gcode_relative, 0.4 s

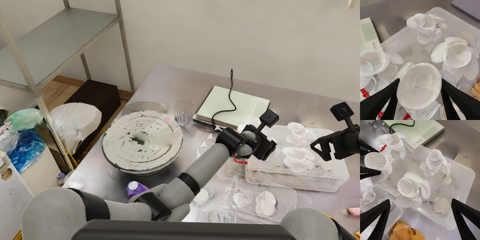R 487 -401 254, 64 29 -71, 42 -91 1, 90. L 541 -246 182, 48 -62 -62, -78 -62 1, 59. Camera -92 -7 906, 71 5 -70, 4 -100 -3

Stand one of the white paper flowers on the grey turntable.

T1 G91 G1 X0.0 Y0.0 Z0.0 A0.0 B0.0 C0.0 S89.7
T2 G91 G1 X0.5 Y0.3 Z21.1 A-0.1 B-0.1 C0.0 S54.9
